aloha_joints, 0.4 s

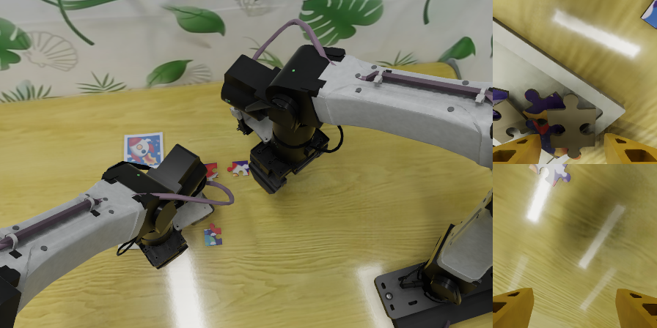R joints 40 98 73 -66 0 15, 231 -114 105, -1 0 -100, 43 -90 -1, 55. L joints -49 100 54 -46 -8 19, 200 120 22, 9 11 -99, -92 -37 -12, 42. Camera -14 23 753, 38 -11 -92, -28 -96 0
[-0.849, 1.744, 0.947, -0.797, -0.133, 0.334, 0.45, 0.697, 1.712, 1.274, -1.144, 0.001, 0.257, 0.59]

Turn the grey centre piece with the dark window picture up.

[-0.847, 1.750, 0.942, -0.786, -0.130, 0.329, 0.36, 0.697, 1.712, 1.274, -1.144, 0.001, 0.257, 0.60]
